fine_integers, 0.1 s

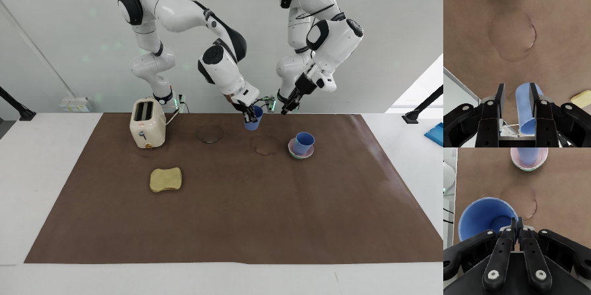R 427 113 213, -9 50 -86, 99 -2 -11, 5. L 390 244 237, 3 -35 -94, 92 -36 16, 33. Camera 993 -35 790, -59 1 -81, 0 100 1
42655,11265,21341,-19335,-18350,-4050,543,39037,24360,23652,23486,15523,-2500,3309

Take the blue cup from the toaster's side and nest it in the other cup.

42654,11266,21341,-19332,-18343,-4056,35,36632,20061,24916,22287,16574,-3219,3317
